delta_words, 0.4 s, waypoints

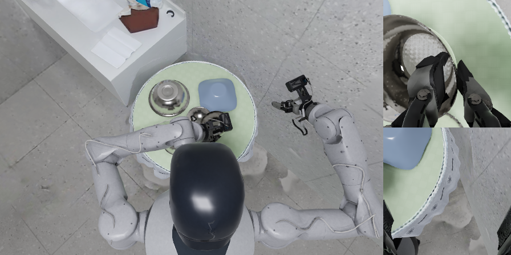R 368 909 441, -36 62 70, 89 0 46, 120. L 101 1014 312, 58 78 21, 24 8 -97, 8. Camera 1142, -1 95 32, 100 1 0

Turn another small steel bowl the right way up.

R tipaway 0 open 1 L right 22 down 39 near 27 tipaway 8 cw 8 tipleft 9 close 8
